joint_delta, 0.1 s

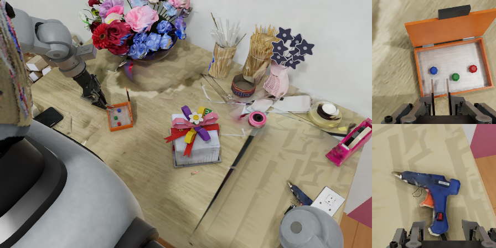R joints 59 -6 -128 134 112 -17 55, 347 -362 104, 48 -12 -87, -22 -98 1, 46. L joints 120 16 -48 -102 -60 32 29, 400 371 59, 15 -22 -96, -80 -60 1, 25. Camera -14 -225 848, 50 31 -81, 52 -85 0

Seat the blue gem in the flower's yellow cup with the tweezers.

R500500500500500500500501 L499500498501499500499498
